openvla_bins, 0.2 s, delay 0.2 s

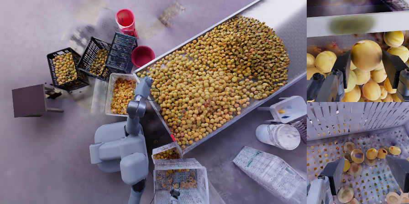R 222 788 1243, 24 -45 86, 97 15 -20, 60. L -70 -149 1372, -3 6 100, -47 -88 4, 41. Camera 1417, 1 -11 -99

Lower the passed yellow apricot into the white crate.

128 97 98 145 132 113 149 151 159 120 124 143 134 93
